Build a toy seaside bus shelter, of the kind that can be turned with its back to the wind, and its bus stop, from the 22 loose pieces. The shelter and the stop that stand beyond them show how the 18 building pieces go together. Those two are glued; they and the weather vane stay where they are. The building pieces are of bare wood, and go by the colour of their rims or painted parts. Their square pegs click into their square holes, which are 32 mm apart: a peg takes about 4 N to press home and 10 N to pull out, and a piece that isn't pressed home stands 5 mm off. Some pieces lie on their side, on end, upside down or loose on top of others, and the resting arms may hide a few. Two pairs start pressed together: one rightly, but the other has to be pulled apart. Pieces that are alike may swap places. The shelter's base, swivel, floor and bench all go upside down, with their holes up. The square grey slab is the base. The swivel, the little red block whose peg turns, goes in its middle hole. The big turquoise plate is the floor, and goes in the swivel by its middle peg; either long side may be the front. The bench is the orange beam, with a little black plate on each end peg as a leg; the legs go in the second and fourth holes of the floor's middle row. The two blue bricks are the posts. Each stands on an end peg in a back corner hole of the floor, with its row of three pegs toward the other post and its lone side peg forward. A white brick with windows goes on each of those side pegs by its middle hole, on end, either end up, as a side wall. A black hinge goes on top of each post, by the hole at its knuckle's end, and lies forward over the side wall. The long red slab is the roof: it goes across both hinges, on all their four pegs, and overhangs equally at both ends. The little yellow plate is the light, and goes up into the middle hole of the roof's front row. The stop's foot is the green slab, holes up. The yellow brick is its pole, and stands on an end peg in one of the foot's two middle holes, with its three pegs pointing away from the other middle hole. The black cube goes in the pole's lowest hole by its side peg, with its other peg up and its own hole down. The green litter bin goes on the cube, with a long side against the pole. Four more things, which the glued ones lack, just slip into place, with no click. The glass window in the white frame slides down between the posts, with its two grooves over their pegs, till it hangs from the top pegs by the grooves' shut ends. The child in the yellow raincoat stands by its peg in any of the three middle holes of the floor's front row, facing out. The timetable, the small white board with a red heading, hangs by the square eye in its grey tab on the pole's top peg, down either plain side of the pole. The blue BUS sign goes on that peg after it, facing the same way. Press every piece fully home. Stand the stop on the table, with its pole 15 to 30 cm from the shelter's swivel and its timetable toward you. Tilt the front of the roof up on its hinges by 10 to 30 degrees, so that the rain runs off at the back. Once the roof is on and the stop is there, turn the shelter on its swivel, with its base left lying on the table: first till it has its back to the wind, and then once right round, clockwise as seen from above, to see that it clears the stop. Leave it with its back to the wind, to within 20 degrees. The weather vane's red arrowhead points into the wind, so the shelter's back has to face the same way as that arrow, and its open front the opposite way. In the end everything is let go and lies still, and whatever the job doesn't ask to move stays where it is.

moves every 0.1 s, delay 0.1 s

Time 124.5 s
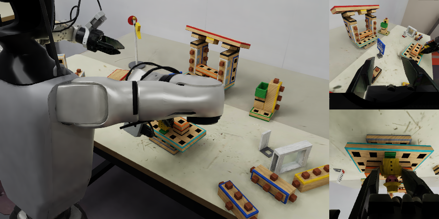C534 R503615412534587537427499569036e519564362 L470587470594530486489486402049e404569437

R500502499
R500502498
R499501499
R500500500
R500500500500500500514
R500500500500500500512
R500500500500500500509
R500497502
R500497502
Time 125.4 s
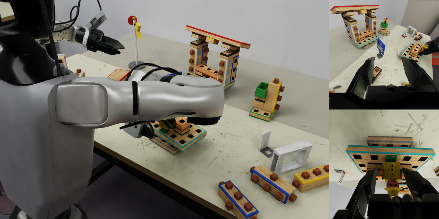C534 R504616411534587535427500569047e519564362 L470587470594530486489486402049e403569437

R500497502
R496487498 L490501505498492503500
R491477493 L481503509497483506500
R490469488501501501500 L468508514494469509500
R491467485500503501500 L461512517493461511500
R507465484498513504500 L456518519492455512500
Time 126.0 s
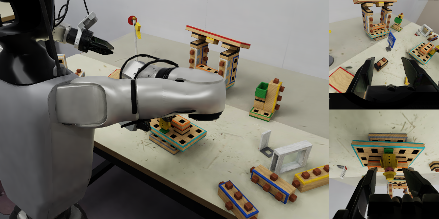C534 R501608409534586537428499569047e519560360 L460590475591540511519484403049e396565433

R522464483497522506500e497469478 L456522519492453512500
R539464476497535510500e495470467 L452529520492451512500
R546468469496543513500 L449533522492451513500
R547478462496549514494 L447540522493451513500
R546482462498550512494 L445546520492452514500
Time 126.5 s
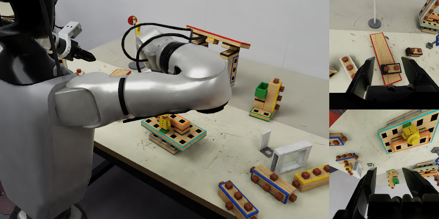C534 R515592399538591518465496594045e517550349 L438603484552560560581486444049e388559427

R543494459500551510492 L454537520495459512500
R541504455500551510495 L461525524499466511500
R535520450500552509493 L470524519499478509500
R532528448501553507495 L477524516499487507500e512527503
R525539449501551506500 L485514510500494505500e507521500
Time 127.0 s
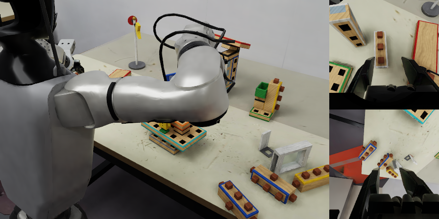C534 R532591380528596492541496591034e514548339 L424619491509571570600496492049e391573429

R521544451502549505500 L489505506501497504500
R514544460502540504500 L490497504502499503500
R509541468501532502500 L495500501
R506534480500518501500 L496501500
R504528487500509500500 L496500500e501509497
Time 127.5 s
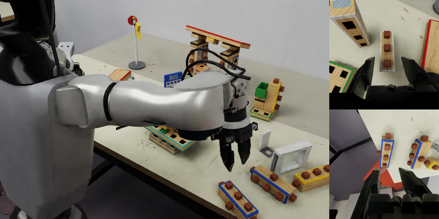C534 R539610363513597481586499552033e513550335 L422621493504571571600498496049e392578429

R504516492500503500500 L497501500e501509497
R502507495 L498499501
R501502497 L498497502
R501502497
R501502497
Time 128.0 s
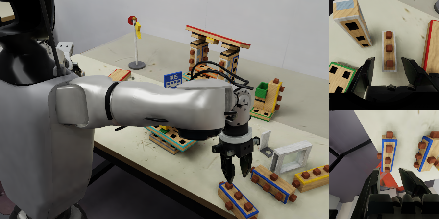C534 R539615362512597481588499548033e514551336 L421621493504570571600499496049e392580429

R501502497
R500501497
hold
hold
hold
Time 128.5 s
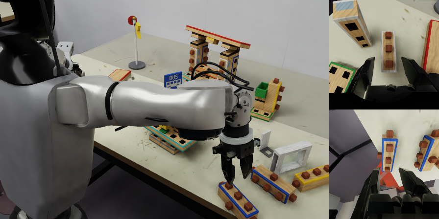C534 R540615361512597480588499548033e514551336 L421621493504570571600499495049e393580429

R501508497 L501508505
R502516495 L502514510
R503521494 L501518515
R503522496 L498519516
R503518497 L497515514
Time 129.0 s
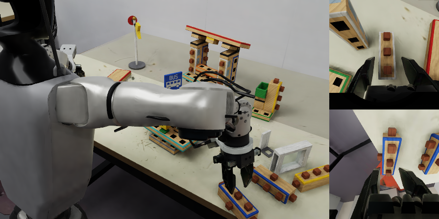C534 R540621359512597480588499548033e514553336 L422625497504570571600498496049e396582430

R503513498 L496512510
R502506499 L497506506
R501502500 L499503503
R500501500500500500467 L501500501500501501460
R500501500499500500467 L503500501500501501460
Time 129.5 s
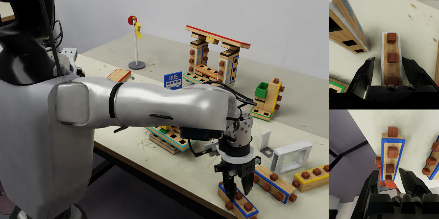C534 R541625358512597480588499547026e515554338 L421629500503571571600500496042e401584432

R501501501500500499481 L503499501500501501465
R499501500499500500488 L502499501500500501469
R499501500500500501488 L501500500500500500469
R499501500500500501488 L501500500500500500469
hold
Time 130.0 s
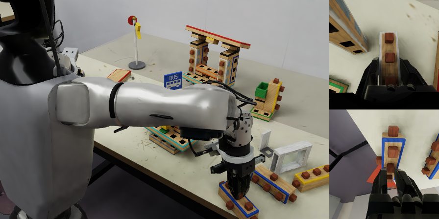C534 R541625358512597480588499547013e515554338 L422629500503571570600500496031e401584432

hold
hold
hold
R498489503501499500490 L503487498502503500490
R496477507503498501490 L506476496504506501490
R490465527511496503490 L518462486511519503490
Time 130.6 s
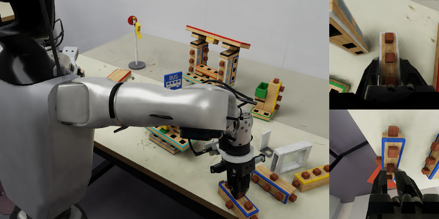C534 R541623359511598481588499547013e515554337 L422627500503570572600502494031e399582432

R488460543518493504490 L530454478518530504490
R481460557524491507490 L541452472523540505490
R478461563527490509490 L549453471526545505490
R476460566528490509490 L548457470527546507490
R476459567529489509490 L546459469527546508490
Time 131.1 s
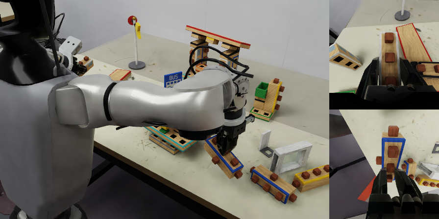C534 R534608379503599510583491555013e513550336 L433611489535552578584519450031e387573426

R476457568529489509490 L545461468528545509490
R477456568530490509490 L543464467527544510490
R477454568531490509490 L541467466528544512490
R477453567531490509490 L538472466528543514490
R477452566531490508490 L536477465529541517490
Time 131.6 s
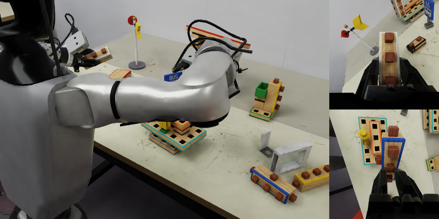C534 R524593407485586548576479561013e516550342 L451596475576532556533556424031e385564424

R478451564530491508490e508510527 L535479466530539518490
R482454555527493507490e506512526 L532483467532535520490
R485456548525494506490 L532486466533534520490
R490459537521496503490 L532490466535531521490
R491468529517496503490 L532492467537529521490
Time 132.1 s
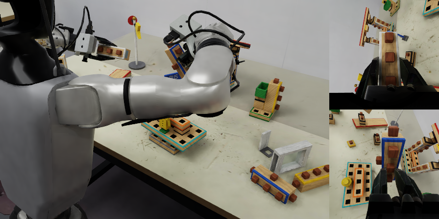C534 R515579431469562572572466561013e519554354 L468585460591535521476587458031e389565428

R496477516511498502490 L531495468540524521490
R498482508507498501490 L531497470542521520490
R500487502504499500490 L533498470544517517490
R498488502504499500490 L534498471546515514490
R497488502504499500490 L535499472547511509490
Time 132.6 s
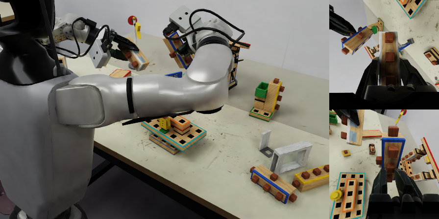C534 R514575437466555576572463559013e519555357 L482581444586549512450583523031e399568435

R497488501504499500490 L535500473547508506490
R498491501 L535498480542504501490e550514505
R499493501 L534496486537501497490e547513500
R500496501 L527494500525499496490
R500497500 L522491510516498497490
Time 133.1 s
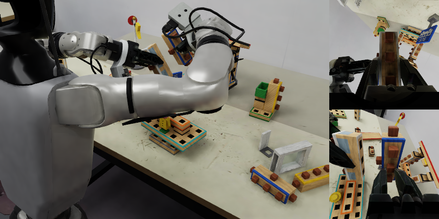C534 R514573437465553578571461558013e519555357 L500581430587540530453544577031e422573440

L512494511507498499490
L507496504
L502497501
L502496500
L502495500
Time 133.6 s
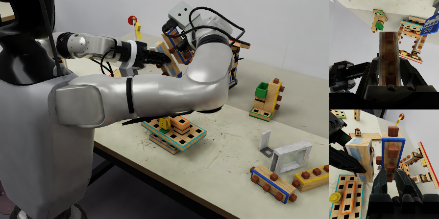C534 R514572437465552578571461558013e519555357 L504580432586537535452536580031e426572439

L502495500
L502496500
L501496500
L501497500
L500498501
hold
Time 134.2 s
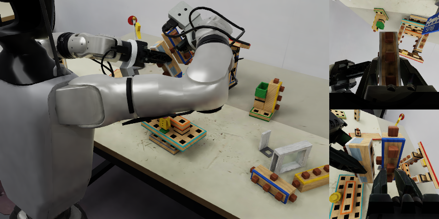C534 R514572437465552578571460558013e519555357 L504580432587536535453536580031e427572439

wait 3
L498497502500497499490
L496495504501495499490
L497495504501496500490
L500496502
L501499501
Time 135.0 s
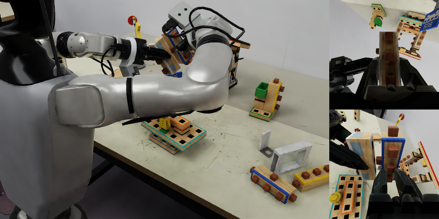C534 R514572437465552578571461558013e519555357 L503578434586534539450536579031e427572439

L501501501
L501502500
L501502500
L502501500
L502500500
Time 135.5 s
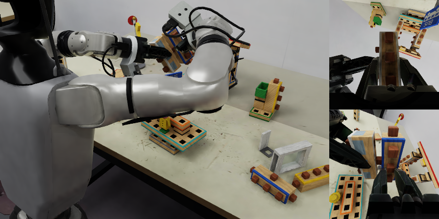C534 R514572437466552578571460558013e519555357 L504577434585534540449536579031e427571439

L502500500
L502500500
L502500501
L502500501
hold
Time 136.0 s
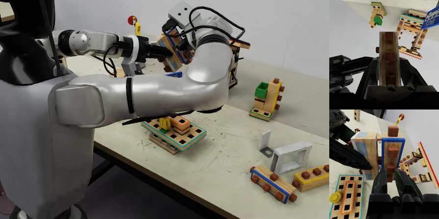C534 R514572437465552578571460558013e519555357 L505577435586534539450536579031e428571439

hold
hold
hold
R498503499499499500490 L501498503
R495504498 L502496505
R495504498 L502496505
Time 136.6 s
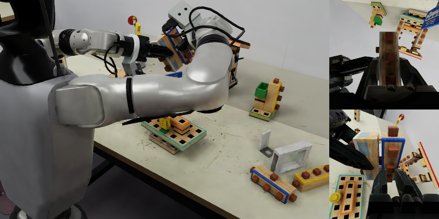C534 R514572437466552578571460558013e519555357 L505577435585535539450536579031e428571439

R496504498 L501497504
R496505498 L500498503
R496504498498497501490 L500498502
R496504498498497501490 L500498502
R496505498498498501490 L500498502
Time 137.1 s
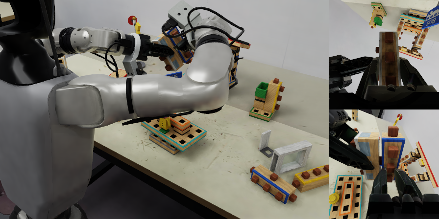C534 R514572437467551579572459556013e519555357 L506576435585535538450536579031e428570439

R496504499 L500498502
R497504499 L500498502
R498503499 L500498502
R498503499 L500498501
R498503499 L500498501
R498503499 L500498501
R498503499 L500498501
R498502499 L500498501
R498502499 L500498501
R498503499 L500498501
R498502499 L500498501
R498502499 L500498501
R497503499 L500497502500499498490
R497504498499499502490 L500496503
R497504498 L500496503
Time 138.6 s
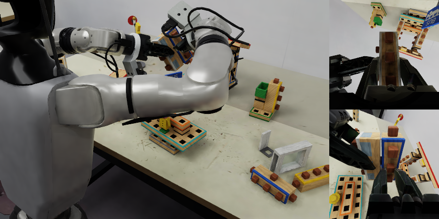C534 R514572437466551579572460557013e519555357 L505576435585535538450535579031e428570439

R497504498 L500496503
R497503499 L501496502500499497490
R497503499 L501496502500499497490
R497503498 L501496503500499497490
R497503498 L500496503500499497490
R497503499 L500496502
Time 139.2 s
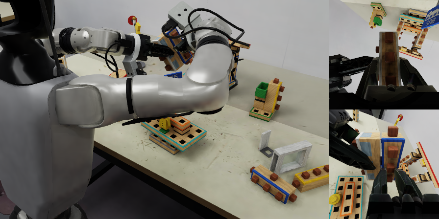C534 R514572437466551579572460557013e519555357 L505576436585535538450535579031e428570439

R497503499 L500496502
R497503499 L500496503
R497503499 L500496502
R497503499 L500496503
R497503499 L500496503
R497503499 L501496503
R500501501 L498499500500499499490
R504499503500500500490 L496503498500500500490
R504499503 L497502497
R505498502 L499502497
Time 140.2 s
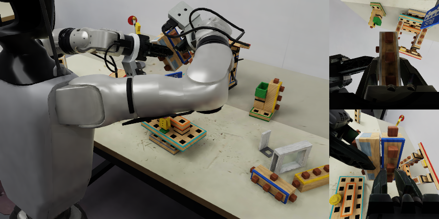C534 R513572437464551578572461558013e519555357 L505577436585535539449535579031e427570440

R506498501 L500502498
R506498501 L500502498
R506498501 L500502498
R506498501 L500502497
R504499501 L500501498
R504499501 L500502498
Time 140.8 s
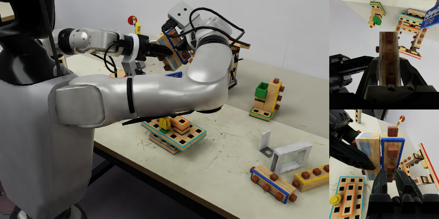C534 R513572437463551578571461559013e519555358 L505577436585535539449536579031e427571440

R504499501 L500502498
R503499501 L500502498
R502499500
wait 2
R498502499499499500490 L500499501
R496504499 L501498502
R495505499499499500490 L501498503
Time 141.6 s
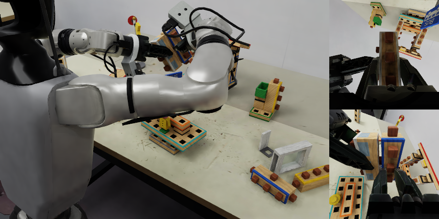C534 R513572438464551578571461558013e519555358 L505577436585535539450536579031e427571440

R496504499 L502496504
R497503498 L502495504
R497503498 L502494504
R496503498498498501490 L501495503
R496503499498498501490 L500495503
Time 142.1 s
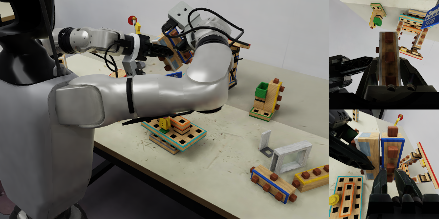C534 R513572438466551579572460557013e519555357 L505577436586536538450535580031e427570440

R496503499498498501490 L500495503
R496503499 L500495503
R497502499 L500495503
R497502500 L500495503
R498502499 L500495503
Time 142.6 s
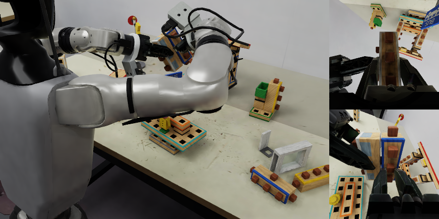C534 R513572438465552578572461557013e519555357 L505577436585536537450535579031e427570440

R498502499 L500495502
R498503499 L500496502
R498503499 L500497502
R498503499 L500497501
R498504499 L500498501
R498504499 L500498501
R498504499 L500498501
R498504499
R501501501499499500490 L498501499
R504499503500500500490 L496503497
